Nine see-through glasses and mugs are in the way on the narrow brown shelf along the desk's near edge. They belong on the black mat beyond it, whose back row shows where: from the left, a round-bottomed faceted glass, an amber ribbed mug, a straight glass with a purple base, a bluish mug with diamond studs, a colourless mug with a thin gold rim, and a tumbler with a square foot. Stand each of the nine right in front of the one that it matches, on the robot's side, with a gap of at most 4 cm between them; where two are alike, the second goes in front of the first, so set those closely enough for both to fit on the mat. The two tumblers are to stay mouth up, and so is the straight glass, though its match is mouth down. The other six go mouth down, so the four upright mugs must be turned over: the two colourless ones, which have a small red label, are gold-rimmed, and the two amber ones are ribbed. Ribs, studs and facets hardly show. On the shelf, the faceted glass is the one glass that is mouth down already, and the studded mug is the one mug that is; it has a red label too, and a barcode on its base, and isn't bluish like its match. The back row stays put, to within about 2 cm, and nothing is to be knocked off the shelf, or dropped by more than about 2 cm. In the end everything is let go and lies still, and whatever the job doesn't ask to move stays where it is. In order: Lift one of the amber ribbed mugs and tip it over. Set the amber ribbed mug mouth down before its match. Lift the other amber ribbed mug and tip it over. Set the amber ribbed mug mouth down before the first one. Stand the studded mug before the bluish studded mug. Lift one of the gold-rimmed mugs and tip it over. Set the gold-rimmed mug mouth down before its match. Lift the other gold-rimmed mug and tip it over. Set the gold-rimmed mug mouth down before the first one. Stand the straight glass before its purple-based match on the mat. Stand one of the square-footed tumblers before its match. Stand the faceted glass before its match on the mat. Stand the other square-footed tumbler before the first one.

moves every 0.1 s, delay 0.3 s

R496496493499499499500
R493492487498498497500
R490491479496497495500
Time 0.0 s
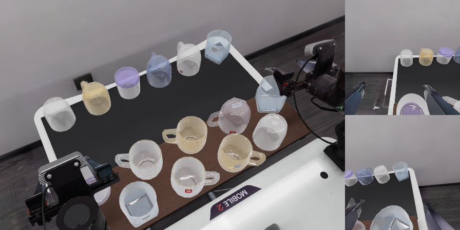C557 R573650385451528583587516546088 L445646312449525583586508550088

R489496474494497492500
R489502471492496490500
R490503473492497490500
R489503473493498491500
R489503473493498492500
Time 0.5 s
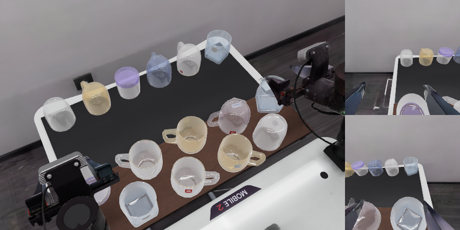C557 R567647375446538575583512554088 L445646312449525583586508550088

R489503473493498492500
R488504473493497492500
R488505473493497492500
R487504473493497493500
R486504473493496492500
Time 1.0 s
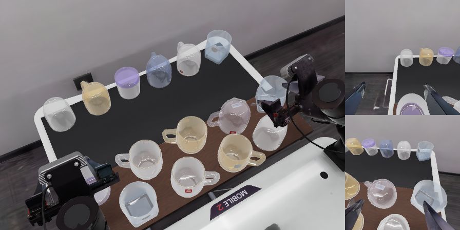C557 R560649359446556563578504562088 L445646312449525583586508550088

R486506472492495492500
R486508471492494491500
R486508471492494491500
R492504482495497494500
R493504485496498495500
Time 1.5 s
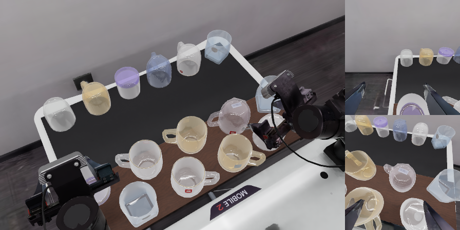C557 R552652345450570551572500569088 L445646312449525583586508550088

R493505485496497495500
R492505484496496495500
R493504487496497496500
R493503489497498497500
R495503492498498497500
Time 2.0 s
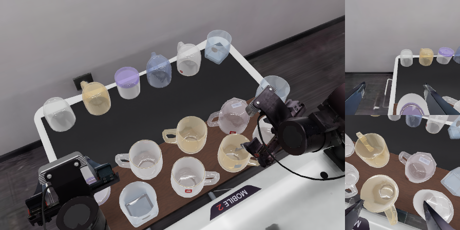C557 R548655336455579542567499574088 L445646312449525583586508550088

R496502493499498498500
R497501495
R497502496499499499500
R497503497
R496504497
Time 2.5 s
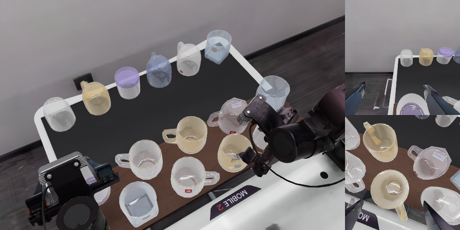C557 R545657331457583537564499577088 L445646312449525583586508550088

R497502498
hold
hold
hold
hold
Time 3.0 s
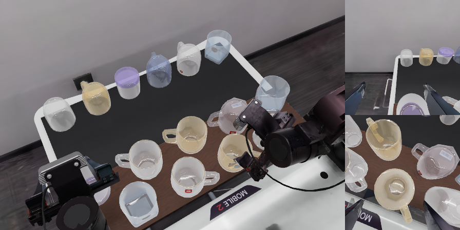C557 R543659329458583536564499577088 L445646312449525583586508550088

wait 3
R496508504 L505496503501502496500
R492516508 L509493506502504492500
R490524508 L512489510503506487500
R489526506 L513489512504508483500
R491522504 L514489514505509481500
R493516503 L515489515506510481500
R495509501 L514488516507509481500
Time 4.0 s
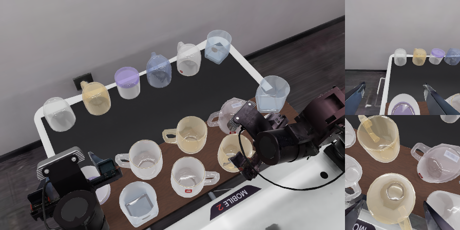C557 R541665332459583537565498576088 L448644314457529585589497546088

R497506500 L514487516507509481500
R498504500 L514486516507509482500
R500503500 L514486516507510482500
R500502500500499499460 L514487516506510481500
R501501500500500499460 L514487516506510481500
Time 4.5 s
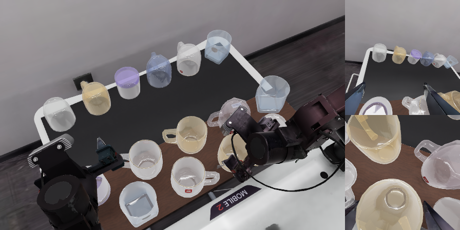C557 R539670333458583536564499577088 L454641321479533592588466532088

R501488500500500499460 L514487516507509482500
R501474500499500500460 L514487516507509482500
R497462502496499505460 L512487515507509483500
R494459504493499509490 L511487514506508484500
R494466504494499508490 L509488511506507488500
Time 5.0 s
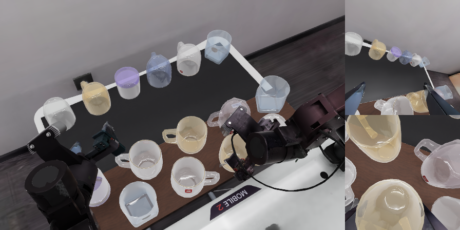C557 R539669333459584535564499577076 L460638328502529596576438517088

R490467504492498509490 L509489511506507488500
R486465506489497511490 L511489512506508487500
R486469505491498511490 L509491510504506489500
R482471506490497513490 L510491511505507488500
R477469508487496515490 L512492513505508484500
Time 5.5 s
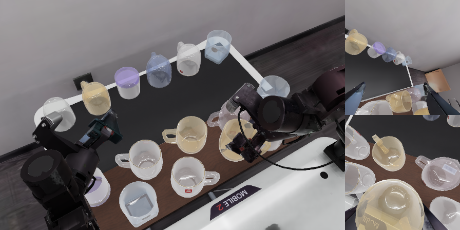C557 R537653334450583525563515576076 L465635334519521596560420505088

R471466511486496518490 L513490514507509483500
R469467509485496520490 L513490514507509483500
R469472509485495520490 L512490512506508485500
R468473510485495520490 L510490510506507487500
R467475510485495520490 L509491509505505491500
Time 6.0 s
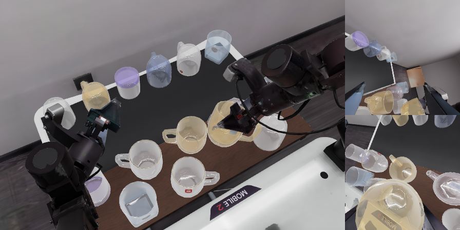C557 R530643340436577508557540571076 L469634340533509594538408495088

R467476510485495521490 L508491509504503494500
R467477511485495522490 L505493506503501497500
R467477511485495522490 L500496503
R467478510485494522490 L499497501
R468478510485494522490 L499498501
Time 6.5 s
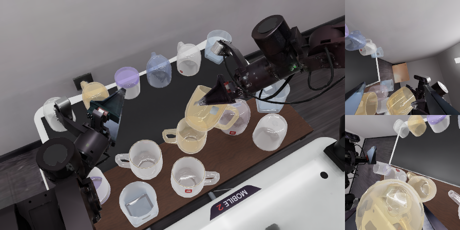C557 R518637347421560490544568559076 L474632344542498591521403488088

R469478510485494522490 L498498501
R470478511486495522490 L498498501
R471479511486495522490
R472480511486494522490
R475481510488494521490
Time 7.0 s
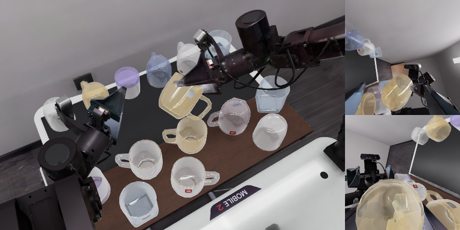C557 R504635354409535477524589539076 L474631345542497591520403487088

R479479508491495520490
R485478505494496517490
R488480503496496514490
R490482502497497512490
R492485502498498510490
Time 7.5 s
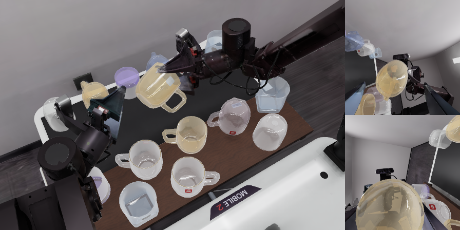C557 R492636360405508469503598517076 L474631345542496591520403487088

R493485502498498509490
R496485500500498508490
R496487499501498507490
R495488499502498507490
R494488499502499506490
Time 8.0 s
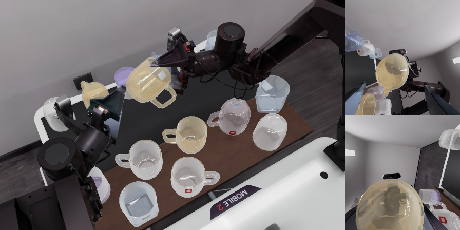C557 R488634363405497468494599509076 L474631345542496591520403487088

R496487499502499506490
R498487499502499506490
R500488499502499505490
R500488498503499505490
R500487499503499505490
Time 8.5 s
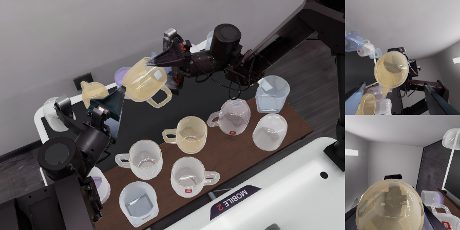C557 R485634363406494467491599507076 L474631345542496591521403487088

R500488499503499505490
R501490499502500504490
R501494499
R500497499
R500498499
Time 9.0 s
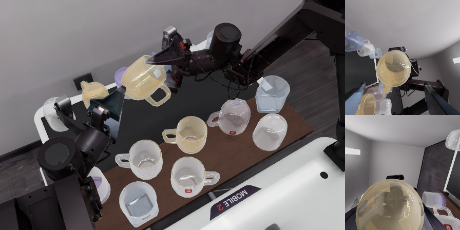C557 R485633363406492467488599508076 L474631345542496591521403487088

hold
hold
hold
hold
hold
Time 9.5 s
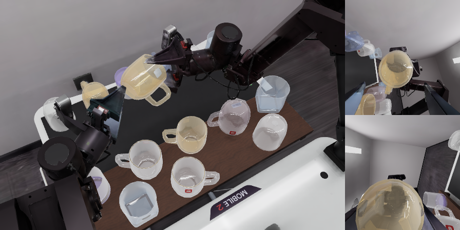C557 R485632362406491466487599509076 L474631345542496591521403487088

L504501508
L507501515
L512501520499500500500
L515500522
L515502521
L513503519
L509502514
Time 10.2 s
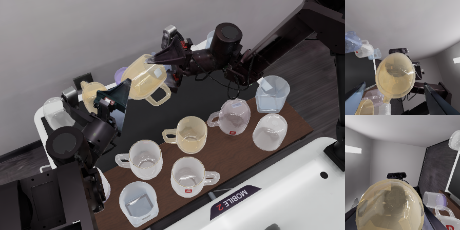C557 R485632362406491466487599509076 L477631351542496591521403486088

L507501510
L504501506
L503502504
L502502502499500499460
L501501500499500499460
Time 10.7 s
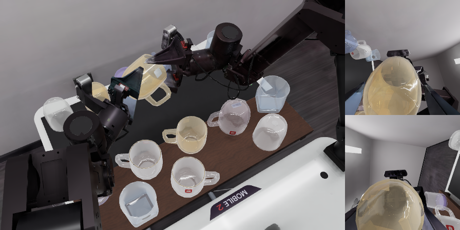C557 R485632362406491466487599509076 L482631358542497591521403487088

L501500500499500499460
L501501500499500499460
L501501500499500499460
R500500501500500500514
R501500501500500500512
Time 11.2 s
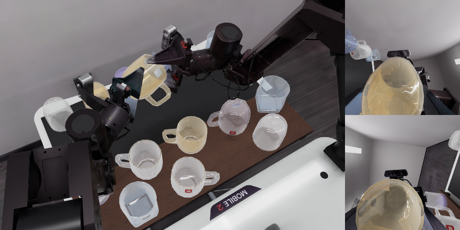C557 R485632362406491466487599509076 L483632359542497591521403487078

R506500508500500500510 L495500492
R511502516 L490498484
R519505521503500498500 L482501486497503506490
R523507520505499496500 L478505492493505512490
R522514506511498492500 L481507499492508516490
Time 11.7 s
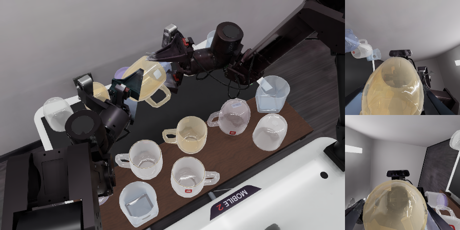C557 R486631363407490466486599508087 L482632357542498591520403489078

R518521493515497488500 L486508502491510518490
R516524487518496487500 L487511504491510519490
R516526487518496487500 L487511504491510519490
R516527486518497486500 L489512505491511518490
R517526485518497486500 L490514505490511518490
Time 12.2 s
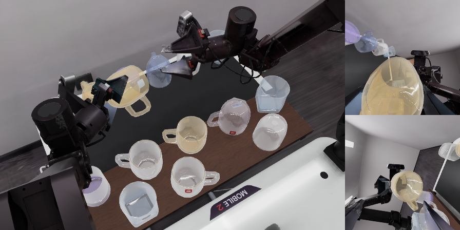C557 R495630369406500466491596526087 L472636356546520587537407502078

R516526484518497486500 L491515505490511518490
R516526484517497486500 L490515505491510518490
R517526484517497486500 L490515505491510517490
R517525484518497487500 L491514505491510517490
R517525484518497487500 L493515505491510516490
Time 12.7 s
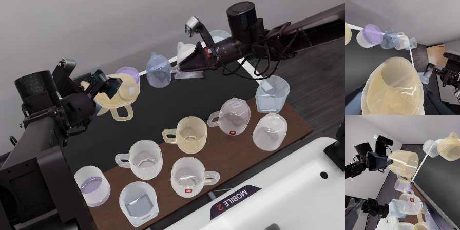C557 R501636363409525468504583555087 L465644359546549574562423512078

R517524484518497486500 L493515505491510516490
R517524484517498486500 L493516505490510516490
R518524484517498486500 L493516505490510516490
R518525485517498486500 L495517504490509516490
R517524485518497486500 L495518503490509516490
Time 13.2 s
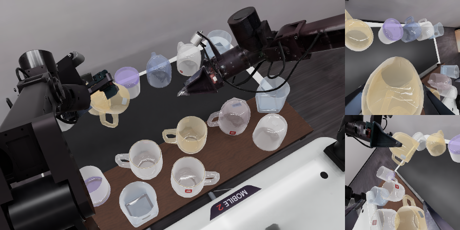C557 R507642357415547477513560579087 L459653362537573557582446516078

R517525485518497486500 L495518503490509516490
R518525485518498486500 L495518503490508516490
R517524487517498486500 L496518502490508515490
R516522489515499487500 L497516501491507514490
R513519493510499489500 L498510500494505509490
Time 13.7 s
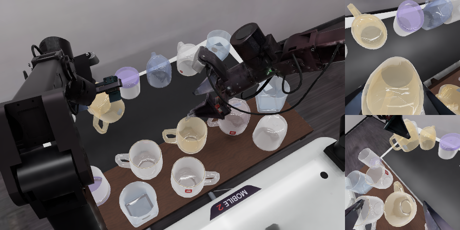C557 R512647351423564493517531594087 L456663364521590538596473511078

R512518494508499490500 L498507500495504508490
R511518494507499491500 L498506501496504507490
R511518493507499491500 L498507501496504507490
R510515496504499492500 L500503500497503504490
R509515497503499493500 L499503500498502503490
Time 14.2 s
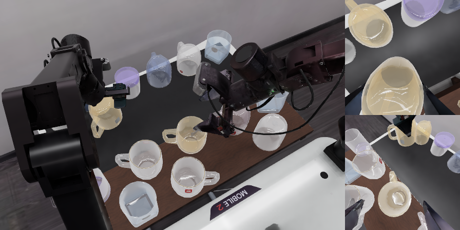C557 R516652347430571507518508598087 L455670364507597525600492505078

R508517496502499493500 L499504500
R508518495502499493500 L499506501499501502490
R507516496502499494500 L500504501499502502490
R507513498501499495500 L500502501
R506512499500499495500
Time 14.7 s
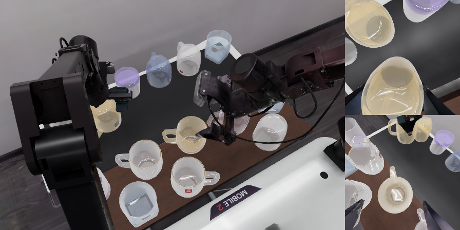C557 R517654345433573511517501599087 L455673364501598520600498502078

R506511499499499495500 L499498501
R506511499499499495500 L499498501
R506511498499499495500 L499498501
R506509499499500496500
R504506499
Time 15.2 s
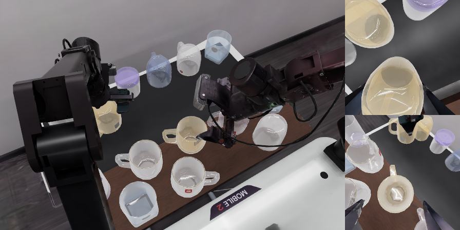C557 R517655345434574512517499599087 L455674364500598519600499501078

R502503499
hold
hold
hold
hold
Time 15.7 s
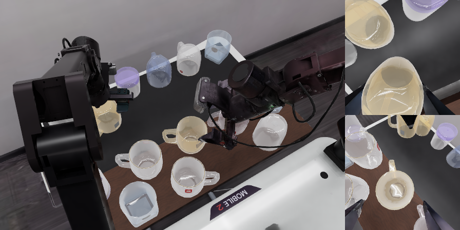C557 R519658345436576512517498599087 L455674364500598519600500501078

L500511502501500500490
L499522505502500501490
L499528506
L499527506
R494510501 L499519506
R488519502499500499500 L499514504
R485524503 L499509502
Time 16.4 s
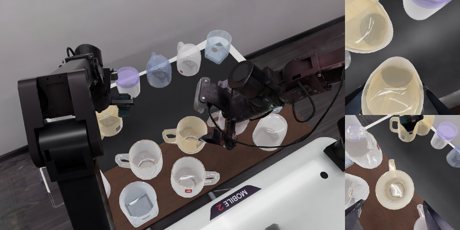C557 R519658344437576512517499599087 L455681366500598520600500500078

R484523502 L499507501
R486517501 L500505500
R489512500 L500504499
R492506500 L500502499500500500514
R495504500 L500501499500500500512
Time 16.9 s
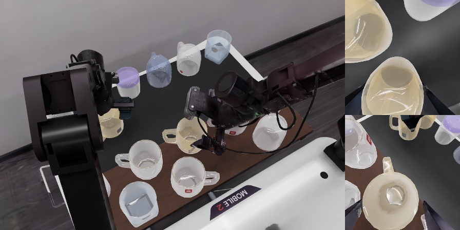C557 R514668346439578512518499598087 L455686367500598521600500500078

R497502500 L500487499500500500510
L500472498
R499499499500499501460 L501462496501499499500
R499499499500499501460 L502462493502499497500
R500499500500500501460 L502470491501499497500
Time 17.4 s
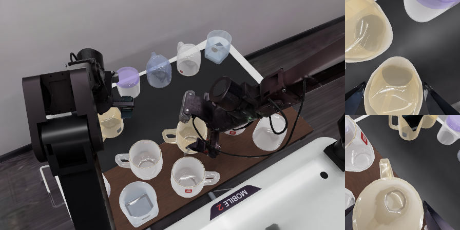C557 R512671346438578512518499598087 L455683368500598522600500500088

R499484500500500501460 L504475488507499492500
R498470501500500500460 L506477484513499488500
R489462503492502503490 L506477485517498486500
R479461505484504506490 L507477488519498486500
R478468505479505507490 L508478488519499486500
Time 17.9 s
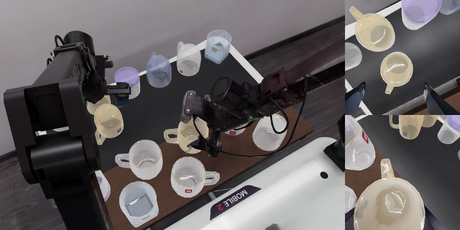C557 R513670346439579511517499598075 L455666364505595530600495502088

R479472503478504507490 L508478488519499486500
R479474501477504506490 L508477488520499486500
R478473501477504507490 L508477487520498486500
R477472501477504507490 L508477487519499486500
R477473501477503507490 L508477488519499485500
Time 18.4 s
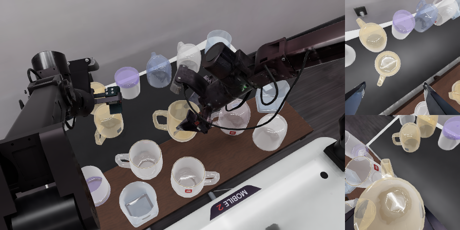C557 R505656349435576497524525594075 L457655357521580556597475500088

R478472500477503508490 L508477487520499485500
R478472500477503508490 L508477486520499485500
R477471500477503509490 L508476487520500486500
R477470500477503509490 L507476486520500486500
R477469500477503509490 L507475486520500486500
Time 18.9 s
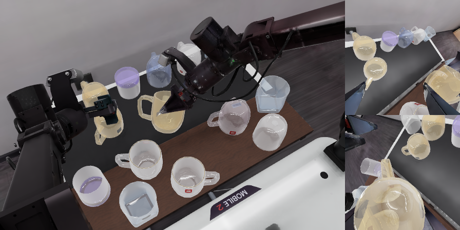C557 R497648351429568479530556577075 L459645349532554578590456494088

R477468500477503509490 L507474485519500486500
R477468501477503510490 L508474485519500486500
R478468500477503510490 L507475485519500487500
R478468500477502510490 L506477487517500489500
R478467500477502510490 L506478488515500490500
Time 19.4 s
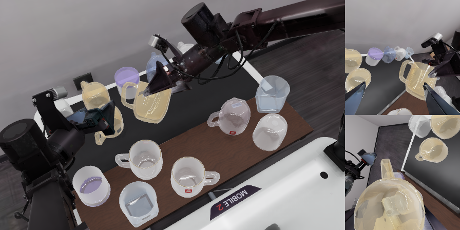C557 R487641353422553466532580550075 L462635342537521591579442481088

R479467500478502510490 L506482489511500492500
R480467500479502510490 L506483491508500494500
R484470499483501509490 L504490494504500497500
R488473499487500508490 L502497497
R491476498491499507490 L501502499
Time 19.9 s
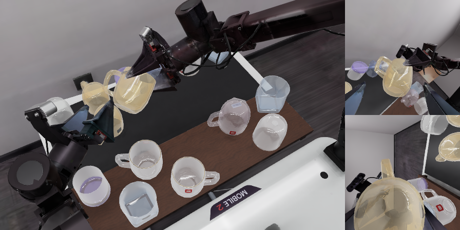C557 R478633355415533459529594516075 L464625337537494593570437468088

R494479498495499507490 L500503500
R494480497497498506490 L500502499
R493481496497498506490
R493482495497498506490
R494482495499498506490
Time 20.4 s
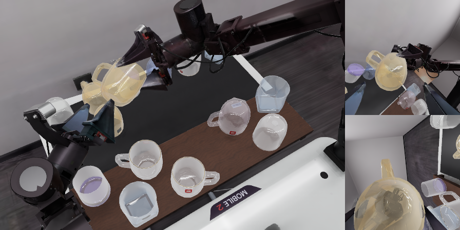C557 R474629356412522458525597498075 L465623336537491593569436466088

R496482496500498505490
R498484497501498505490
R499486497501498505490
R499486497501498505490
R499486497502498505490
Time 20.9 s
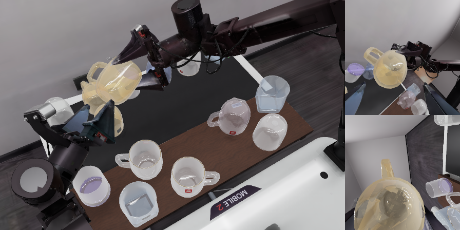C557 R472627356412519457524597494075 L465623336537491593569436466088

R499488497501498504490
R500492498501499503490
R500494499
R500496500
R501498500
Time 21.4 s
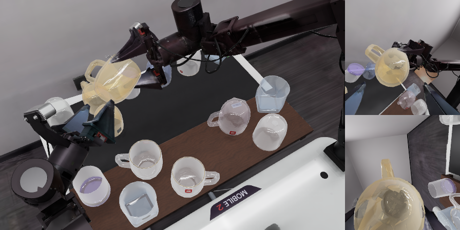C557 R471625355412517456521598494075 L465623336537491593569436466088

hold
hold
hold
hold
hold
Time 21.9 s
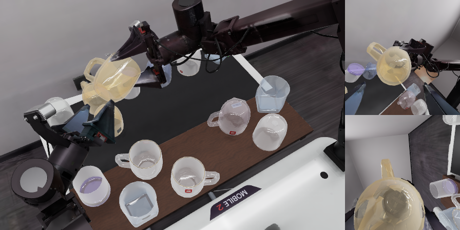C557 R471624355412516456520598495075 L465623336537491593569436466088

L501502510
L502503519499501500500
L505501525
L508499526499501500500
L509500524
L508501522
L505501517
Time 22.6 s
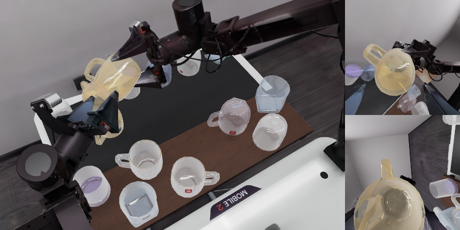C557 R471624355412516456520598495075 L467624343538491592568435466088

L503500513
L502500508
L501501504
L500501502500500501460
L500500501500500501460
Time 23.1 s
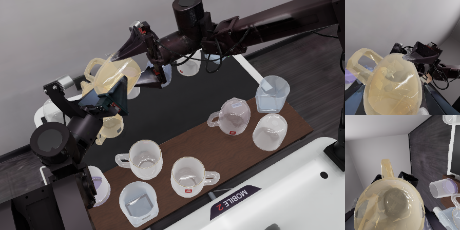C557 R471624355412516456520598495075 L470624351538492592568435466088

L500500501500500501460
L500500501500500501460
L500500501500500501460
R500499500500500500514
R500499500500500500513
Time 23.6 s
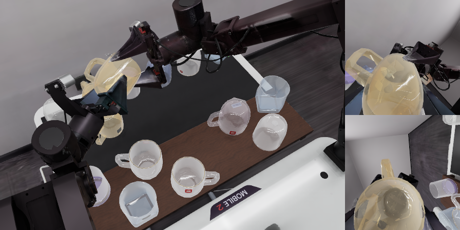C557 R471624355411516456520598495075 L470624351538492592568435466077

R504500509500500500511 L496501492
R507501517 L492499483
R514503525501500498500 L491505481494498501490
R519505528503500497500 L494511483487497502490
R525513518508496493500 L497519489481496502490
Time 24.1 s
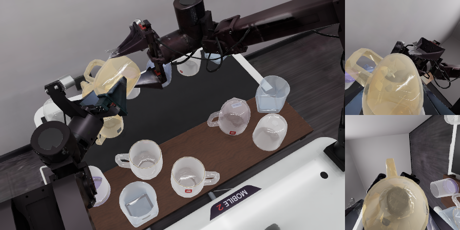C557 R472623356412515455519598495087 L469625350538493592568435467077

R528521508512493488500 L498522495480495502490
R531525501514492485500 L498521500480494503490
R533527500515491485500 L500519501481495504490
R534528499515491485500 L501518501481495504490
R534528498515491484500 L500517501481495503490
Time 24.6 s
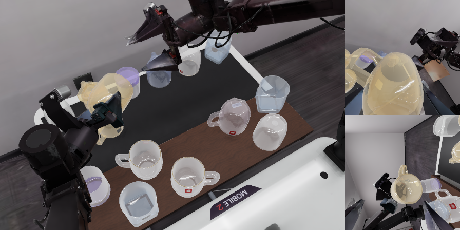C557 R482623365415525454524597508087 L466633344530518594571431490077

R534527497515492484500 L499516502482495503490
R536527497515491484500 L500516502482494503490
R536526498515491484500 L500517503482494503490
R537526497515491484500 L500516503482494502490
R537525497515491484500 L500516503482494501490
